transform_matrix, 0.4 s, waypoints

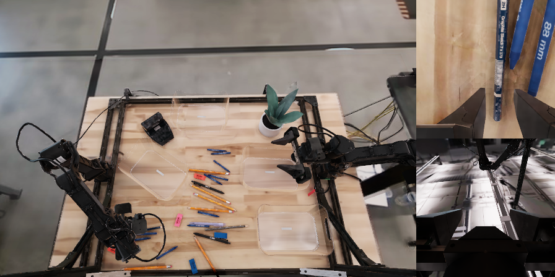R -13 -205 273, -7 96 29, -99 -9 6, 80. L -228 329 25, 0 9 -100, -99 -17 -1, 21. Camera -307 7 1033, 42 1 -91, -1 -100 -2
right matrix: -0.082 -0.994 -0.069 -0.013 0.281 -0.090 0.955 -0.205 -0.956 0.059 0.287 0.273; gripper: 0.080
left matrix: 0.168 -0.986 -0.001 -0.228 -0.982 -0.168 0.091 0.329 -0.090 -0.015 -0.996 0.025; gripper: 0.021

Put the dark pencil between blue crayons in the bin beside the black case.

left matrix: 0.169 -0.986 -0.001 -0.228 -0.981 -0.168 0.093 0.329 -0.092 -0.014 -0.996 0.014; gripper: 0.020
